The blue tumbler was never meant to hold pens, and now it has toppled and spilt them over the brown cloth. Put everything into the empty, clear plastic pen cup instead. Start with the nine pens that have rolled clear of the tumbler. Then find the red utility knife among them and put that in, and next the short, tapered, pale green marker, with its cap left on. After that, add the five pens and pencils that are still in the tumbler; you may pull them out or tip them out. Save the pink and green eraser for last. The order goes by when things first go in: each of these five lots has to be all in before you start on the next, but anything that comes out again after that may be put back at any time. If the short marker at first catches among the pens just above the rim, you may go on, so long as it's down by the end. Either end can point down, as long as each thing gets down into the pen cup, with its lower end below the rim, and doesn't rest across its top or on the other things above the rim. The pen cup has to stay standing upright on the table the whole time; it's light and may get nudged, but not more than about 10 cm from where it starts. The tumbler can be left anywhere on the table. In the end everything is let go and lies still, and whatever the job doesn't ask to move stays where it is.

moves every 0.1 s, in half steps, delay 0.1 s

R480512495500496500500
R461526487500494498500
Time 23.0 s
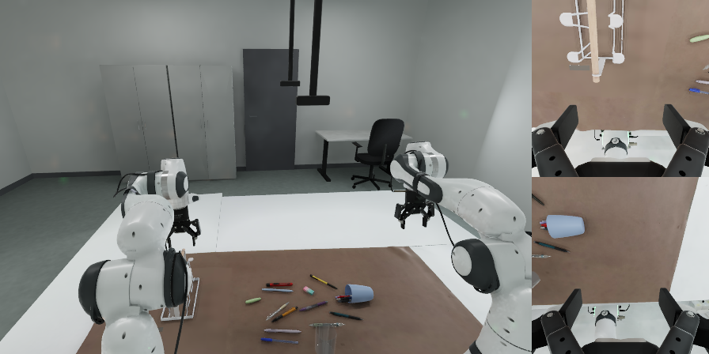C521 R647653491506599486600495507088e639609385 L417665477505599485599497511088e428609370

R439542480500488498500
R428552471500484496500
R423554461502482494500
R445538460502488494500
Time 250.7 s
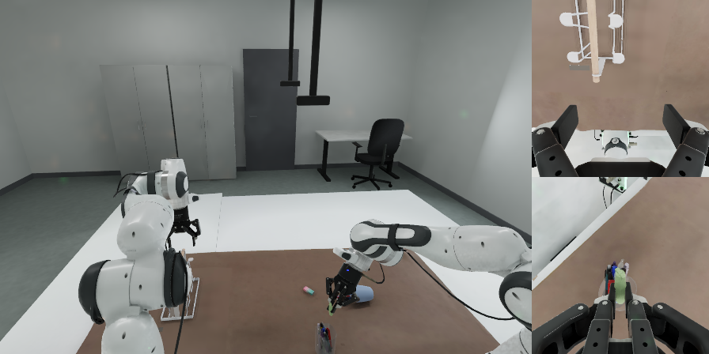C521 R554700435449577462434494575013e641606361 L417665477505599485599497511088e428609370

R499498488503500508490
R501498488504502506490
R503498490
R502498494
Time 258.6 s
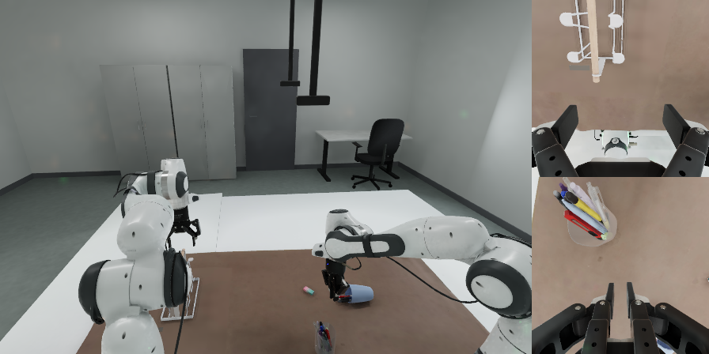C521 R564708458503599484459515590017e630607376 L417665477505599485599497511088e428609370

R526554614516518445500
R522560612518518445500
R521568608520518447500
R517572601522518447500
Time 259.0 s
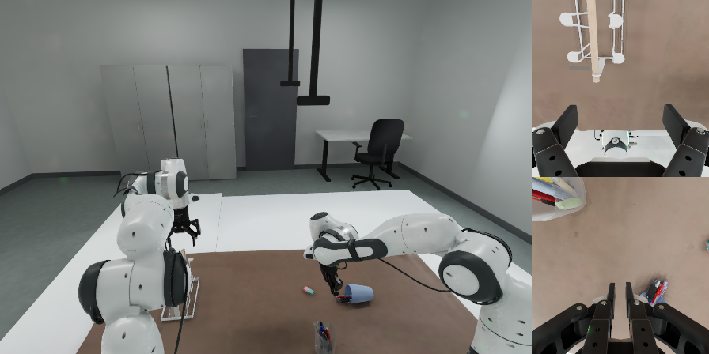C521 R569714471526596492471516594015e623611388 L417665477505599485599497511088e428609370

R511554579517512461500
R509558575519512461500
R515560575521512457500
R519566575525514452500
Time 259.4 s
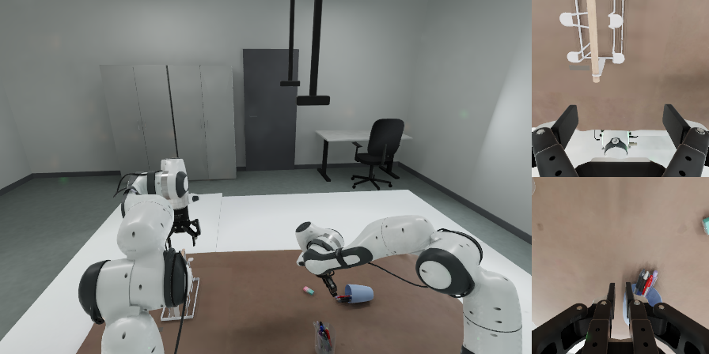C521 R570723479543590497481512597015e615617398 L417665477505599485599497511088e428609370

R513570569525514454500
R508564561523510459500
R504556552516506469500
R503546544512504477500
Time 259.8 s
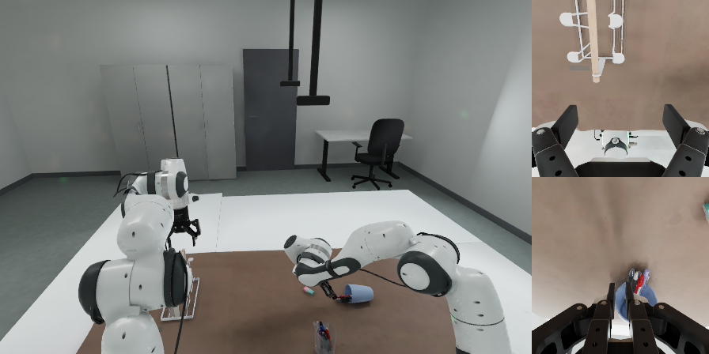C521 R572732484558581502489505599015e608624405 L417665477505599485599497511088e428609370

R505536540509502483500
R506530536509502487500
R506526534509500487500
R506526532509500487500
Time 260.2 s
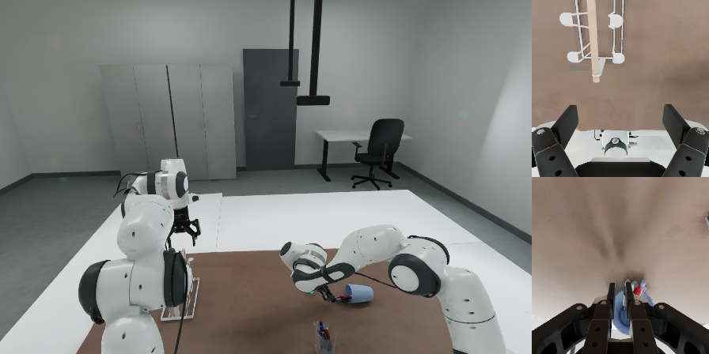C521 R573737486562578503491504600015e604628408 L417665477505599485599497511088e428609370

R504526532509500489500
R504528532509500489500
R502528534509498489500
R502522534507498488500
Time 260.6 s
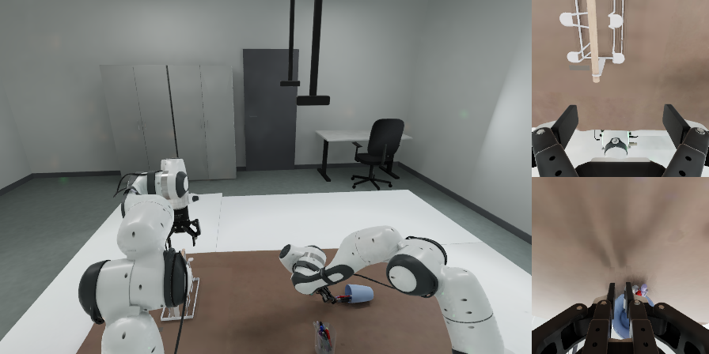C521 R573739486563577503492503600015e604629409 L417665477505599485599497511088e428609370

R500518534507498490500
R500514534507498490500
R502512532507498490500
R502512532507498490500
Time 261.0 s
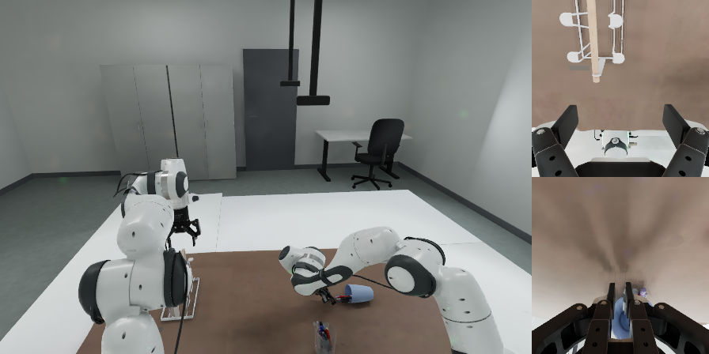C521 R573741486564577503492503600015e603630410 L417665477505599485599497511088e428609370

R502512530507498490500
R500512526505498492500
R501508516502498494500
R499504510
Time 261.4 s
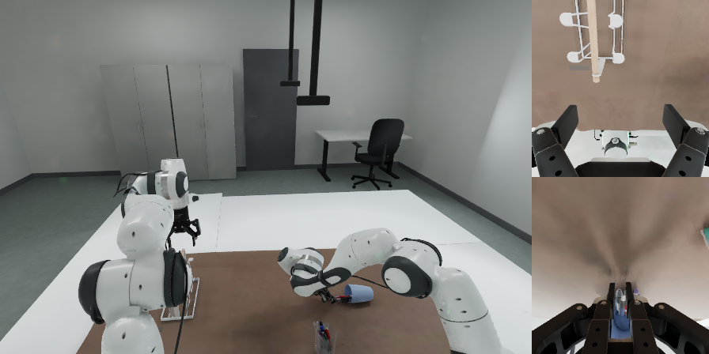C521 R573742489566575506491500600015e601632411 L417665477505599485599497511088e428609370

hold
R500494500
R502492496
R502494496
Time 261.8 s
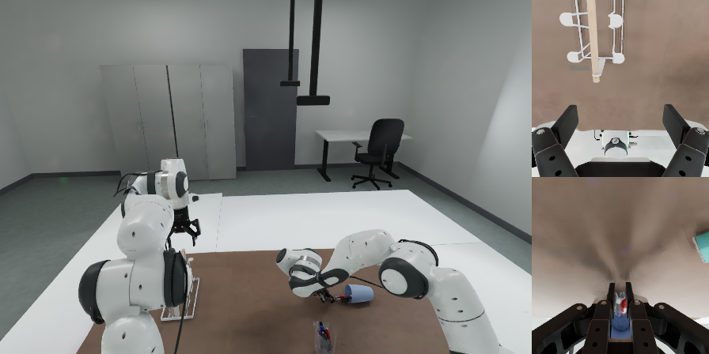C521 R573743491567574506491500600015e600634412 L417665477505599485599497511088e428609370

R502496494
R502496494
R502496494
R504496494
R504496494
R504496494
R504498494
R504500494
R504500494
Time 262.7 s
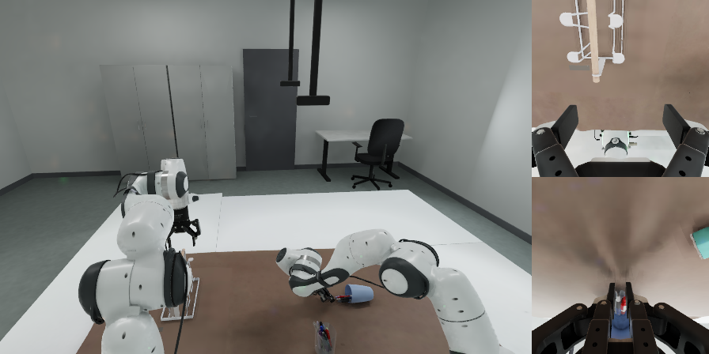C521 R573742491567574506491500600015e600633412 L417665477505599485599497511088e428609370

R502502496
hold
hold
R498502502
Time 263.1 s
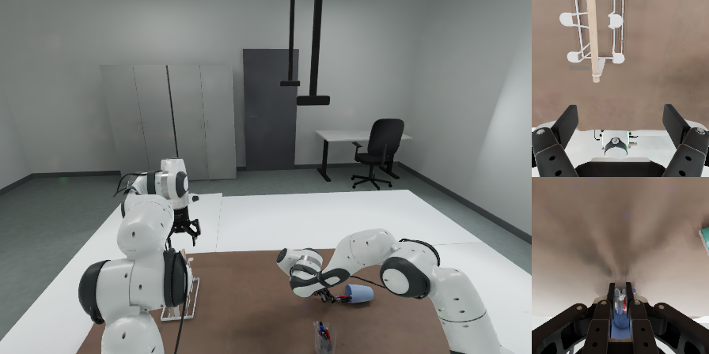C521 R574742490567574506491500600015e601633411 L417665477505599485599497511088e428609370

R496502502
R496502502
R502506504
R508508503
R514508503
R520508503
